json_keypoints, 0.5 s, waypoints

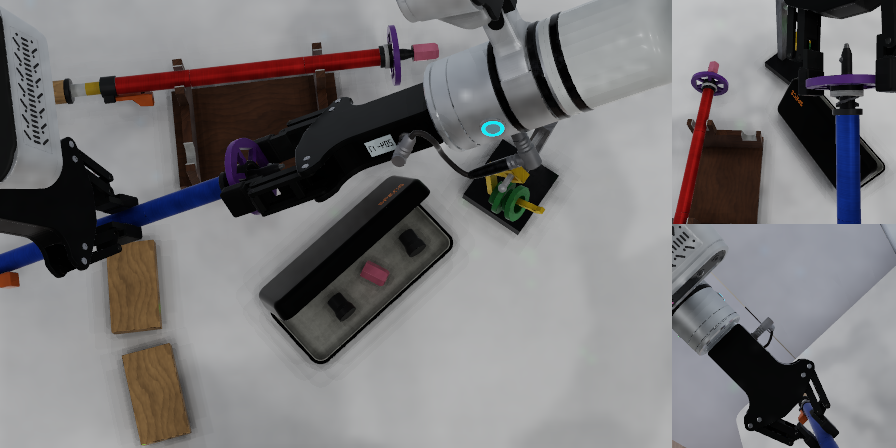R 370 37 253, 1 85 -52, 71 -37 -60, 51. L 369 139 201, 1 -49 -87, -100 0 0, 15. Camera 152 22 924, 25 -4 -97, -16 -99 0
{"right": {"points": [369.3, -65.6, 315.1, 344.9, 50.0, 274.0, 395.1, 23.8, 231.5]}, "left": {"points": [368.3, 198.2, 305.9, 351.7, 138.9, 201.4, 386.4, 139.1, 201.6]}}

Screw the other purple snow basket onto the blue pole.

{"right": {"points": [369.3, -63.1, 313.5, 376.4, 54.9, 277.0, 362.5, 24.9, 226.7]}, "left": {"points": [368.2, 198.5, 305.9, 358.8, 139.3, 201.4, 378.8, 139.4, 201.5]}}
